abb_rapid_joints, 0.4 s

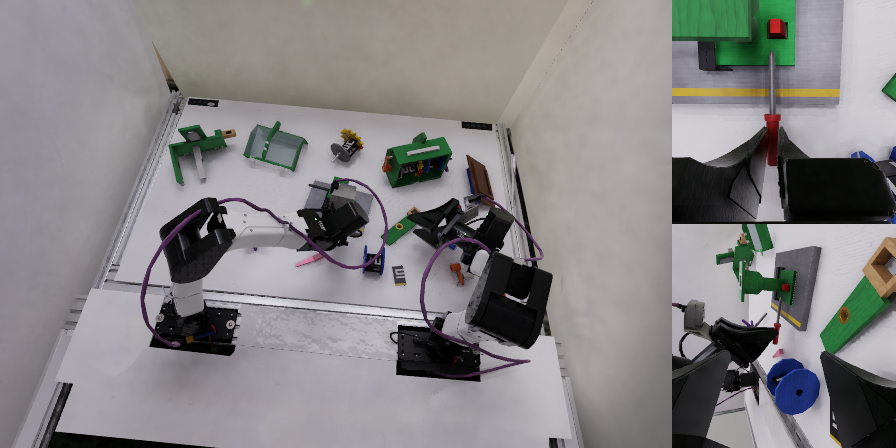R joints -20 83 24 25 -65 43, 294 -235 108, 63 74 -24, 5 -35 -93, 88. L joints -60 108 68 -17 -31 -40, 280 -27 50, 69 -13 -72, -17 -99 1, 11. Camera -161 -50 922, 47 3 -88, 10 -99 2
T_ROB_R: MoveAbsJ [-19.9,83.4,23.9,25.3,-64.8,42.9], vmax, fine, tool0;
T_ROB_R: g_MoveTo 87.6;
T_ROB_L: MoveAbsJ [-60.0,108.1,68.3,-17.5,-31.3,-40.4], vmax, fine, tool0;
T_ROB_L: g_MoveTo 11.1;

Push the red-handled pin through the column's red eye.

T_ROB_R: MoveAbsJ [-19.9,83.4,23.9,25.3,-64.7,42.9], vmax, fine, tool0;
T_ROB_L: MoveAbsJ [-59.6,109.2,68.5,-15.4,-31.0,-39.1], vmax, fine, tool0;
T_ROB_L: g_MoveTo 0.0;
